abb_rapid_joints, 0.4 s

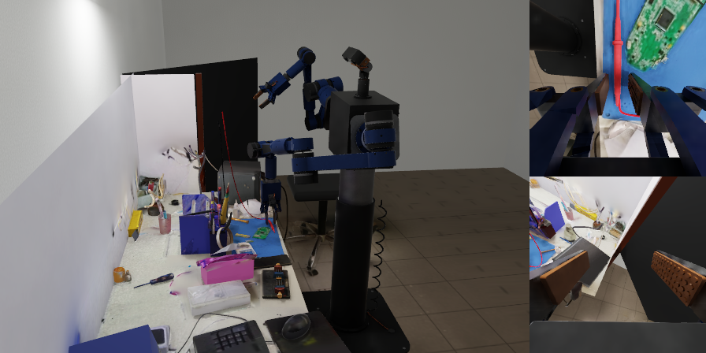R joints 85 -65 -145 84 122 -16, 314 -506 459, 76 1 -65, 31 -89 35, 75. L joints 3 120 -28 87 -72 14, 291 -98 27, 0 1 -100, 100 9 0, 25. Camera 508 1776 918, -10 -93 -34, -99 10 0
T_ROB_R: MoveAbsJ [84.7,-65.2,-145.5,84.4,122.3,-16.2], vmax, fine, tool0;
T_ROB_R: g_MoveTo 74.6;
T_ROB_L: MoveAbsJ [2.8,119.5,-28.1,86.8,-72.3,13.5], vmax, fine, tool0;
T_ROB_L: g_MoveTo 25.3;

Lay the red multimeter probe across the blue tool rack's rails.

T_ROB_L: MoveAbsJ [3.8,120.5,-26.6,87.4,-71.8,14.1], vmax, fine, tool0;
T_ROB_L: g_MoveTo 0.0;
